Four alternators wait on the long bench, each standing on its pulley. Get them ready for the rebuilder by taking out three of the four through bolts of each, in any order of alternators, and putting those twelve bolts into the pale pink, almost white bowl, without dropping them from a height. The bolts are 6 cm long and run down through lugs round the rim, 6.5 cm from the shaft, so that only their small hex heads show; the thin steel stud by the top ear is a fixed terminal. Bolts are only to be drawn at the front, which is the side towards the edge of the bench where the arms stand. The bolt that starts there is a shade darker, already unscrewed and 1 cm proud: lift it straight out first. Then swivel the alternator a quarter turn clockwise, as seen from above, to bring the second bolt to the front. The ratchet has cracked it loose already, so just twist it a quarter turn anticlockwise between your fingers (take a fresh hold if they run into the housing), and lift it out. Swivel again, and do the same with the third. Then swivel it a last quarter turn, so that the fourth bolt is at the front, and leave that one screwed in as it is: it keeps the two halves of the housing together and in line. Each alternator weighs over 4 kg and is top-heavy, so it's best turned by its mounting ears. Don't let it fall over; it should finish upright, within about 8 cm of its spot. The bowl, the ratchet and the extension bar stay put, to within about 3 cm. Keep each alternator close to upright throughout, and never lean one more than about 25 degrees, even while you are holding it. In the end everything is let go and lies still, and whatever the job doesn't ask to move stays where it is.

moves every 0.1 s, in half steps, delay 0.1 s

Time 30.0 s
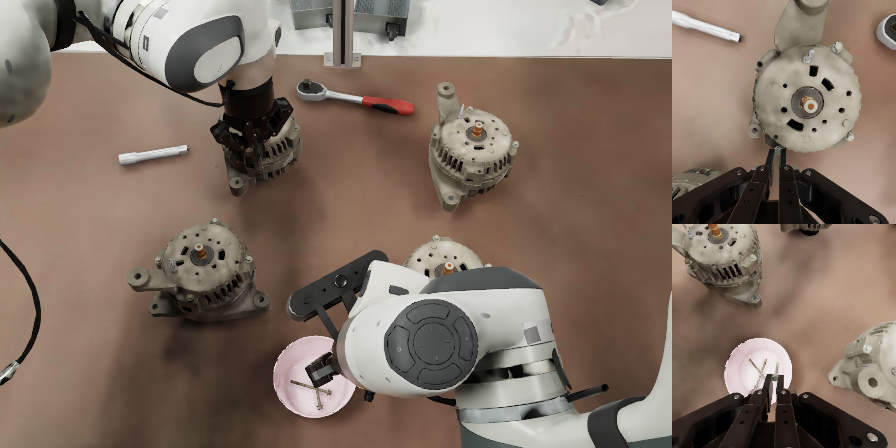C558 R498704317481592535587500549008e600571273 L469700408500600500586500551008e398599317

R475572481504500505492 L502496499
R489548501
R492532502
R495510503
hold
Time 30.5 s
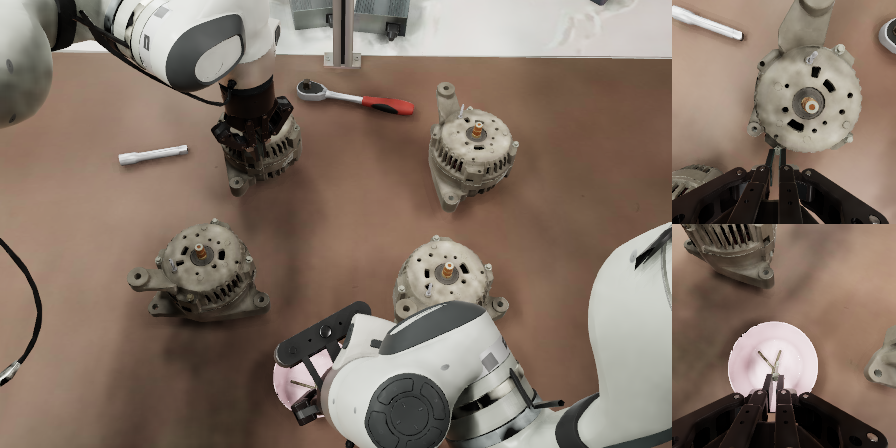C558 R496714316479591536587500549008e592576277 L469700408500600500586500552008e398599317

hold
hold
hold
hold
R500500500500500500540
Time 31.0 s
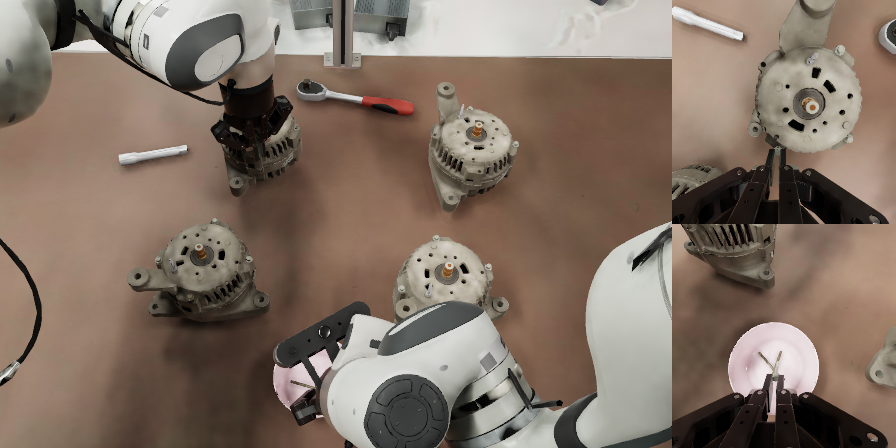C558 R496713316479591537587500549008e592576276 L469699407499600500586500552008e398599317

R500500500500500500540
R500480500500500500540
R500462500500500500540
R512422521499500498540
R526400541498502496540
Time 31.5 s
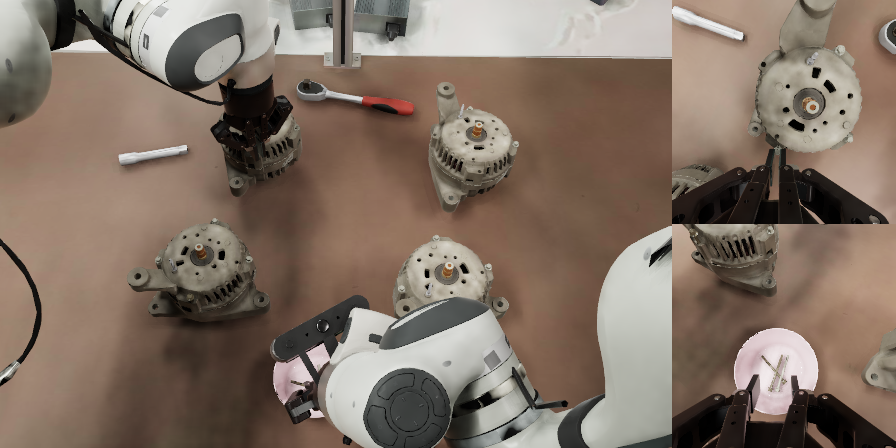C558 R496702319479590537587500549052e597573274 L469699407499600500586500552008e398598316

R541404578496502497540 L500484500
R548426594494500496530 L500466500
R552454612492500497521 L498440501
R550460618495502498511 L500426500
R551474615496502497500 L503438492
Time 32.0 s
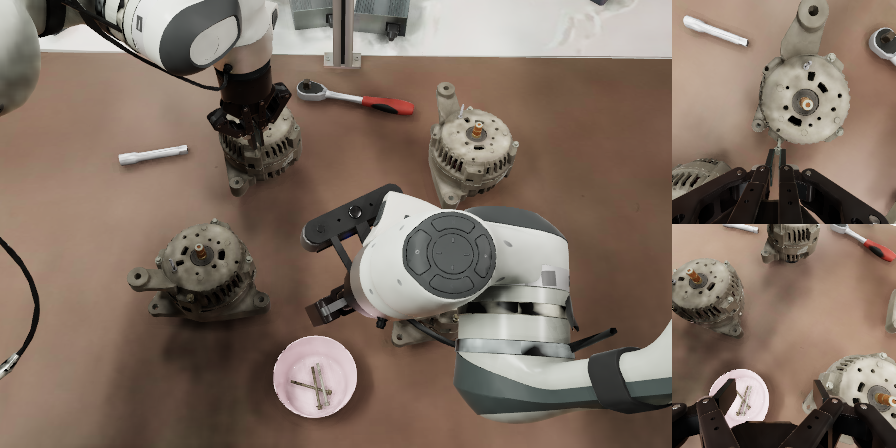C558 R508686345481592535589500547088e607568274 L469688408500600501586500552008e397594314

R550480618494500496500 L503454483
R551490624492500497500 L514480445506506504493
R549492625493502499500 L522490410511510506493
R548498621495502498500 L531500377517512508493
R548500621494500496500 L528506375517512508493
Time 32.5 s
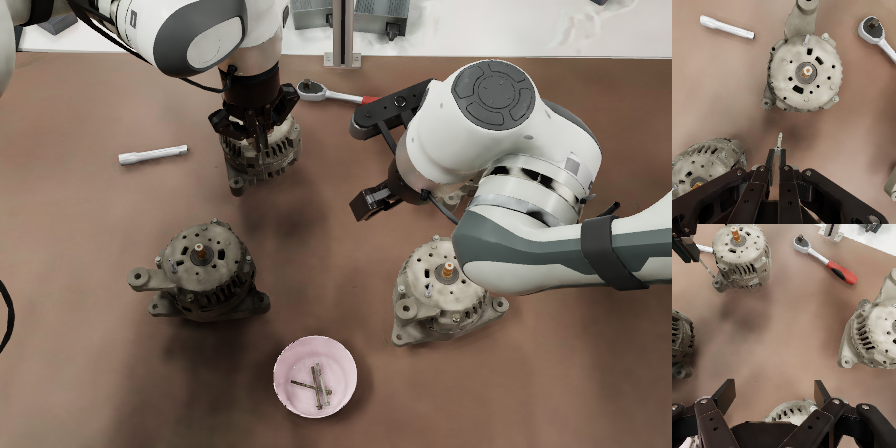C558 R524683381485594532590500544088e611574287 L475682387496600508590500545008e396582302

R549506625494500496500 L527516377517514508493
R549508625495502498500 L531520377516514506493
R549512625495502498500 L531524377516514506493
R549512625493500499500 L528526379516514506493
R547516624493500499500 L528532381518514505493
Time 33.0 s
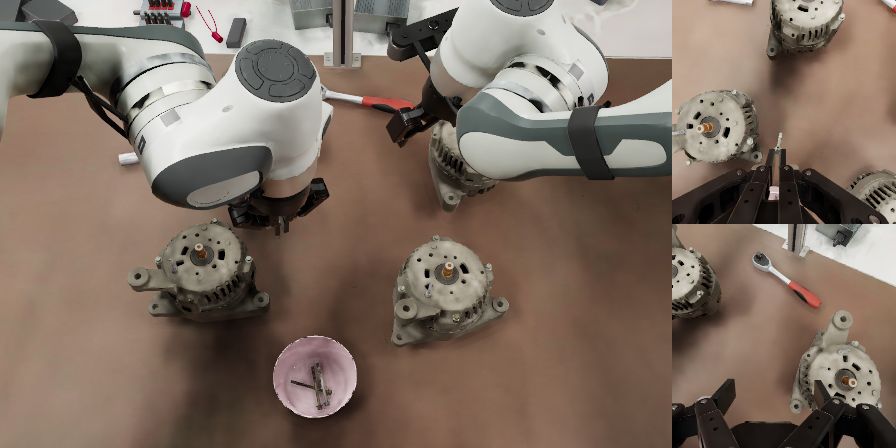C558 R537685411487595528590499543088e613586302 L482687357492597521594501533008e397571286

R546520622495502498500 L531534382518514505493
R537524602 L532542384517514503492
R528524584496500500500 L532548388517512503493
R517518550 L528560399516512501493
R509516529 L529570405514512502493
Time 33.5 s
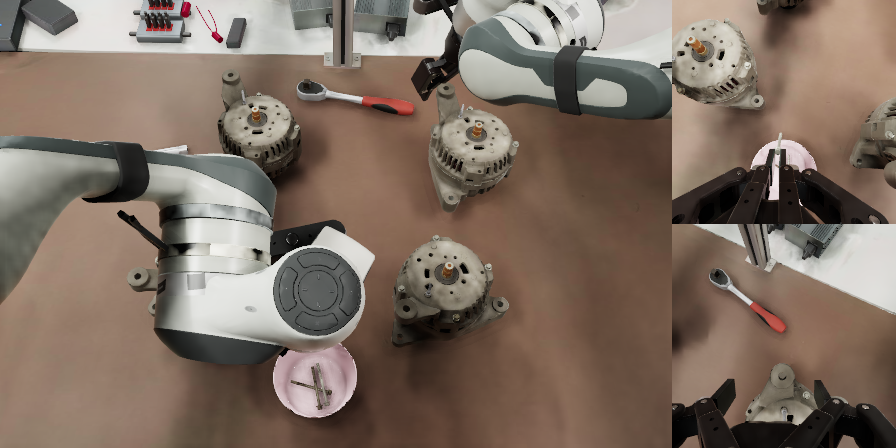C558 R548692436489596526591500542088e612603315 L490698326492593536598501521008e401569278

R500506509 L522576434509508500493
L517572461506504499493
L511548490
L508532498
L507510501
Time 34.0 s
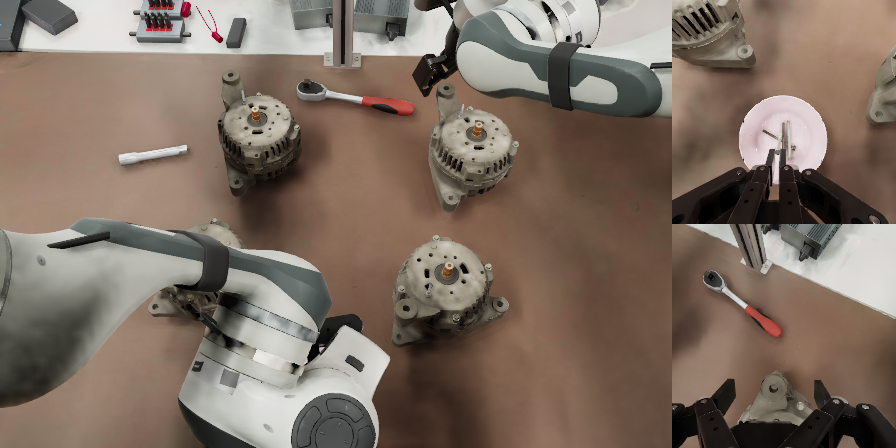C558 R547692437488596525591500542088e611607317 L492714315493591541599500517008e409574279

L507504501
L507500501
L504502500
L504502500
L504502500
L504502500
L504502500
L504502500
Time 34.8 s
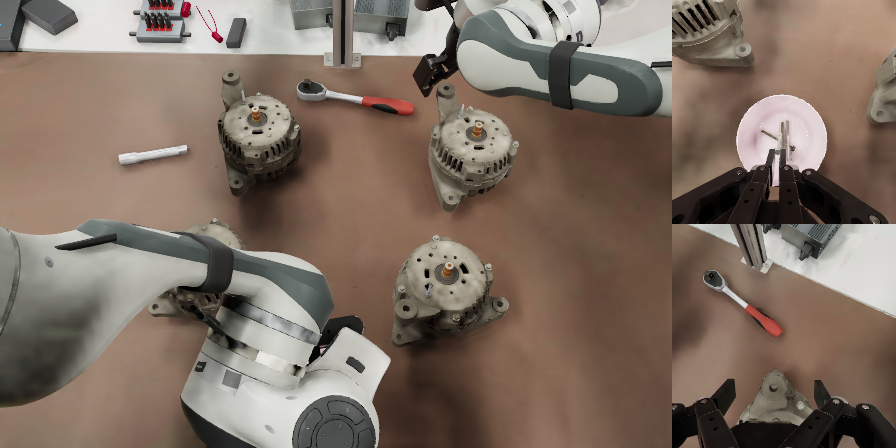C558 R548692437488596525591500542088e611607317 L493714315493591541599500517008e410574279

L504500500
hold
hold
hold
hold
R499506498499500498460 L500500500503500501540
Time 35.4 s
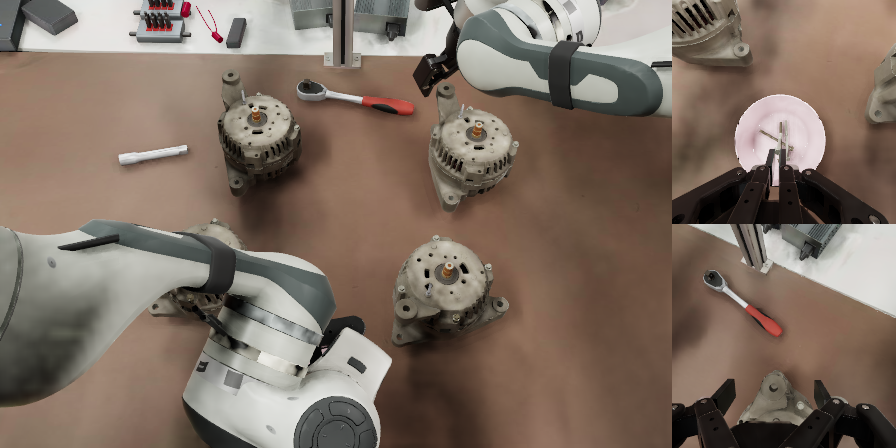C558 R548692437488596525591500542088e611608317 L493714315493591541599500517008e410574279

R498510496499500498460 L500500500503500501540
R497508499500500500460 L500484500500500500540
R499502503502500499460 L500468504500500500540
R501500502502502499460 L486448542500498500540
R501500502502500499460 L473442574501494502540
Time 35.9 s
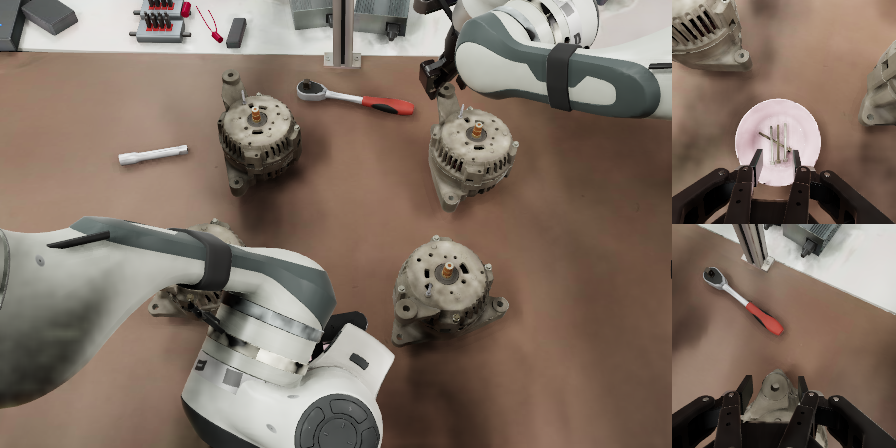C558 R547693437488596524591500542044e611608317 L493708318493590543599499517046e407573279

R501500502502500499460 L463450610498494501540
R505500502500502500465 L462460622498494501533
R513500505500512500465 L464468622500492500525
R520500510499520498465 L467468623500492500516
R535502513501534497490 L467472623501494502507
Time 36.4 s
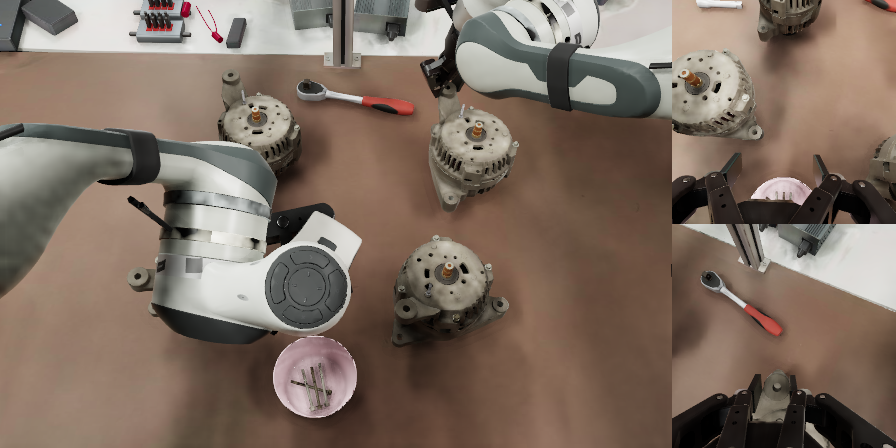C558 R548693437489596525594501535034e611608317 L483697350490590543597499524089e400571284

R544502515501546497490 L466478626501492502500
R552500511501552497490 L467482628500492500500
R552502507500552496490 L469482627500492500500
R551502501500552496490 L465482629500492500500
R551500496501552497490 L465484629501492502500
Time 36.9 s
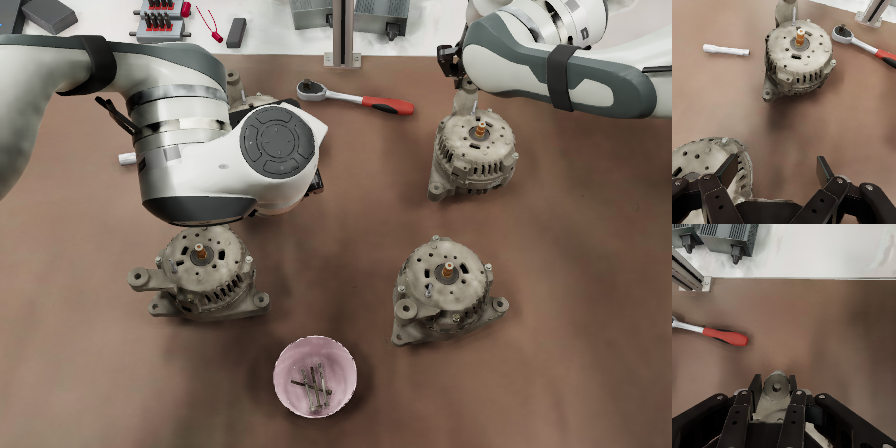C558 R561693440504596527599501484034e609606315 L472691389486589543595499533089e399578295

R551500492501552497490 L467486628499492503500
R551500485499550498490 L468488630499492503500
R548500480499550498490 L469492632500494500500
R546500476499552498490 L469494632500494500500
R542500472499552498490 L468498630500492500500
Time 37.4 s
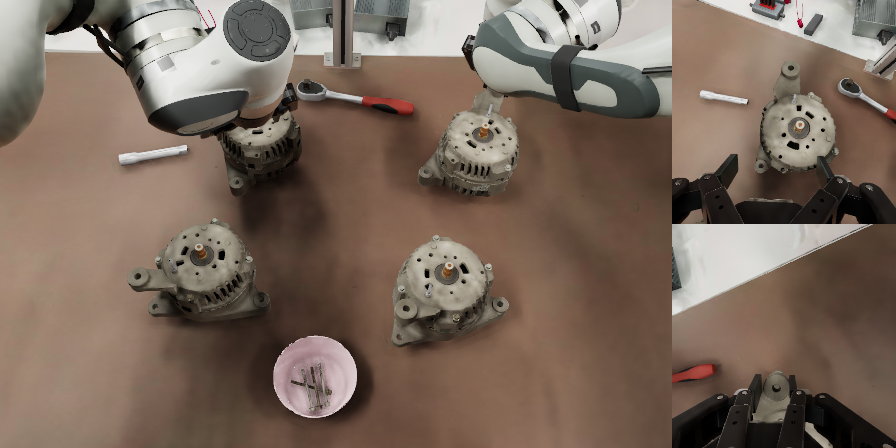C558 R572693437515596523583501444034e608603313 L463689420483588543592499538089e400590308

R538500467499552498490 L469498627501492502500
R531500468499546498490 L476506608501494502500
R525500468499540498490 L480512589498494501500
R515500480499526498490 L491516553
R507500488499512498490 L496514529
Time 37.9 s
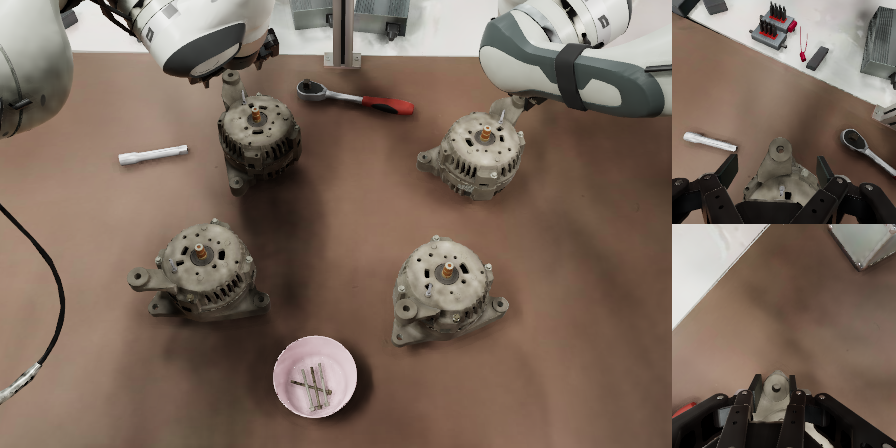C558 R580693430523596515555500417034e607600311 L456692446479588542590500544089e403608320

R504500494 L501506506
R502500495
R502500495
R502500495
R502500495
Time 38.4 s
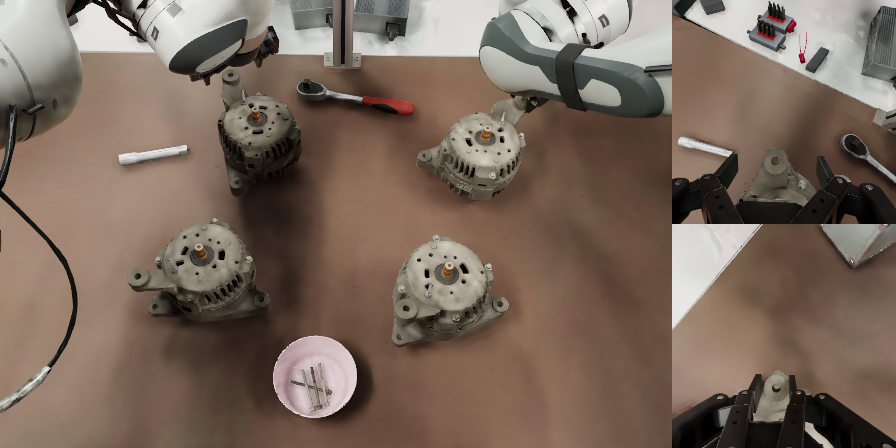C558 R580693430523596515555500416033e607599311 L456692447479588542590500544089e403612321

R502500495
R502500495
R501500497
R501500497
R501500497500500500515 L497504499500500500460
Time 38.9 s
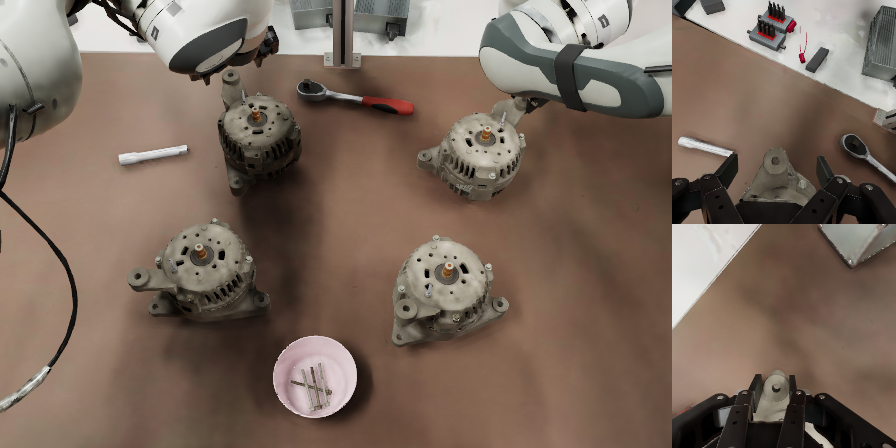C558 R580693430523596515554500416033e607599311 L456692447479588542590500544089e403612321

R500498500500500500515 L496510497500498500460
R500492500500500500515 L499508498500500500460
R499486503500500500509 L501502502502500499460
R498476501 L501500502502500499460
R496472497501498502500 L500500500500500500460
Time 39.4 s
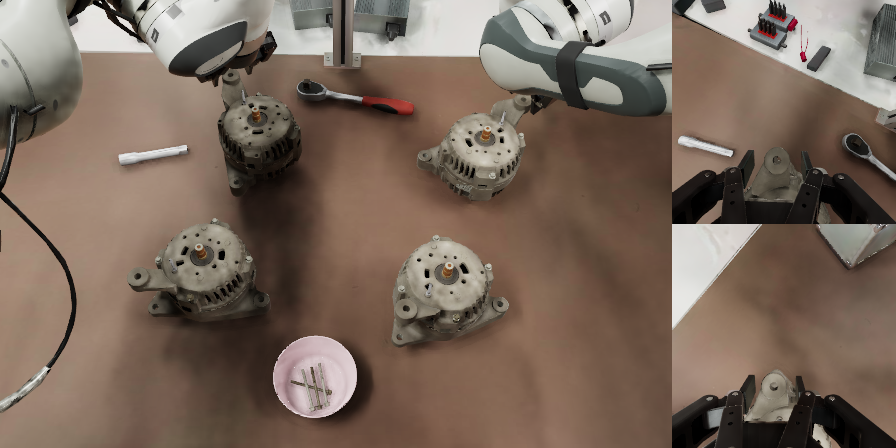C558 R580691429523596514554499416049e607597310 L455693446479588542590500544048e403612321

R489472485500490504500 L503500501500502500460
R481476474496486506500 L503500501500502500462
R472484460493480510500 L519500509502520499467
R466490452492476511500 L534500515501536497467
R465498444493474512500 L550502517500552496467
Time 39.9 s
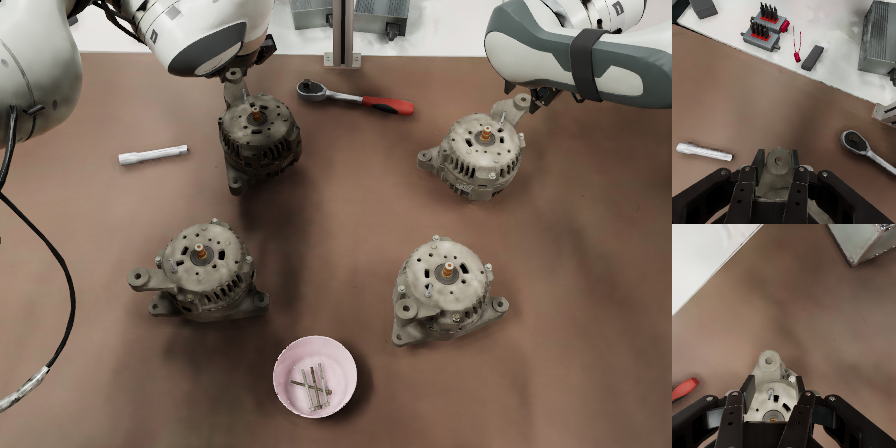C558 R574685420516598512566498425049e609590305 L458693448484588545595501531034e402613322

R462502443493472512500 L560502514499564498490
R463508444492472511500 L565502507501568497490
R467510447492474511500 L564502501499566498490
R467512453491478509500 L564502490498566496490
R472510458493480508500 L564502486498566496490
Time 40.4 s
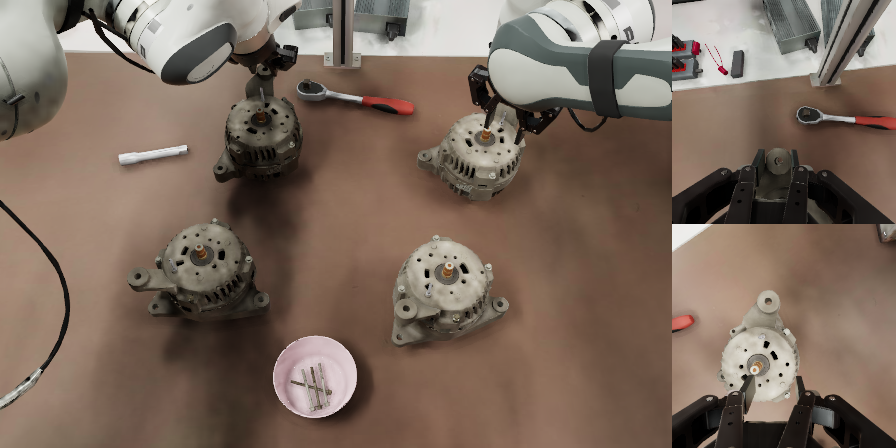C558 R564688403505600504584499445049e612582299 L475693449515588544593502465033e397615325

R476510467494482507500 L560502477498566496490
R480510472494484507500 L557502471498566496490
R487512482495488504500 L552502465498564496490
R488510488497492504500 L547502463496560497490
R490508493 L530502470497540499490
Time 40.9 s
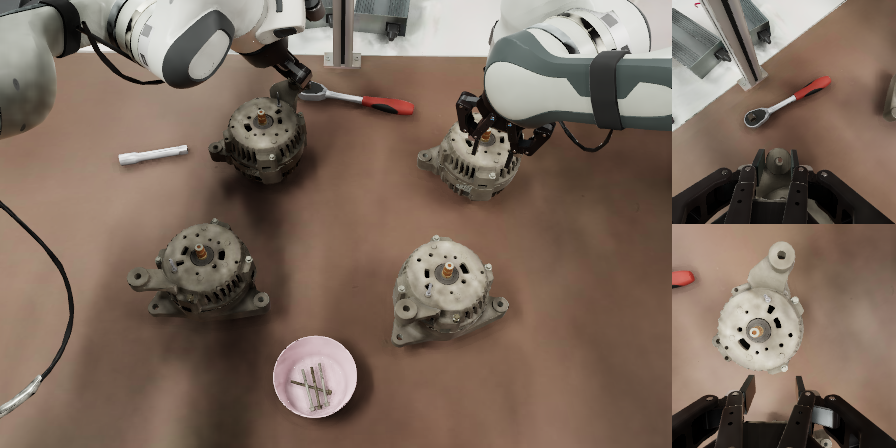C558 R560690396501600500589499455049e613581298 L487693442536588530562501421033e393619327

R494506501 L518502481497522499490
R498504505 L508502489499508498490
R498500505 L506502495
R498500505 L503502496
R498500505 L503502496
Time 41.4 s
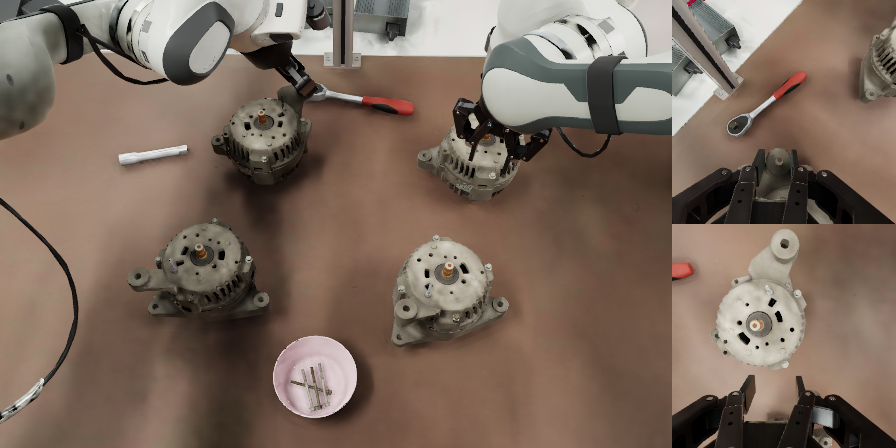C558 R559691396501600500590499455049e613581298 L489693440539588526554501416033e392620328

R498500505 L503502496
R499498507 L503502496
R499498507 L503502496
R500500504 L503502496
L505502496
L505502496
R497500504 L503502496
R497500504 L503502496
L503502496
L503502496
L503502496
L503502496
L503502496
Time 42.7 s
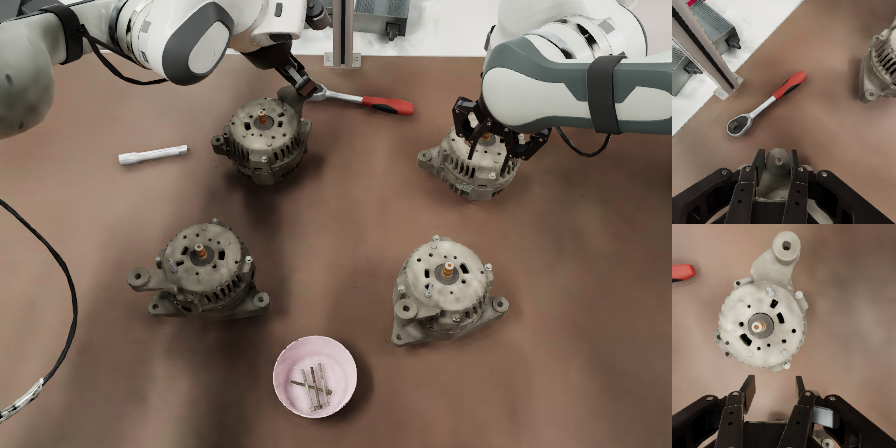C558 R559691396500600500589500455049e613581298 L489693440539588526554501416033e392620328

L503502496
R504502498500496500464 L504502498500500500516
R507504497500494500464 L504500498500500500516
R513514494500490500467 L501488497498500501516
R517520490500488500477 L498472501500498500509
R514526491500492500487 L479462479493488510500
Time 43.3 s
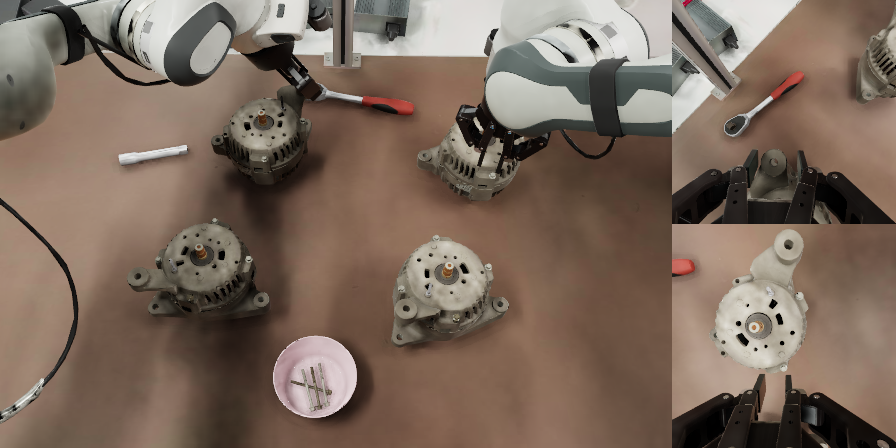C558 R561694395500600500592500461015e613581298 L490691439539588525554500416049e392617327

R508528494500494500500 L466464450488478517500
R503524496 L445474420480464527500
R500522500 L435486407475456532500
R501512502 L433504403470456530500
R502508499 L445508411472458524500
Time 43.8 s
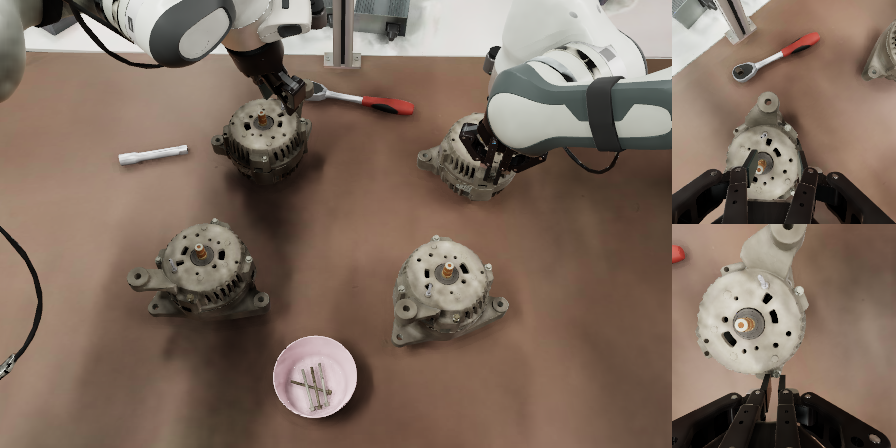C558 R562700395500600500593500464012e614582299 L475687415509599511581499442049e391601321

L451518432477468517500
L463520449482476513500
L479520474489486505500
L489516492496494502500
L499506503
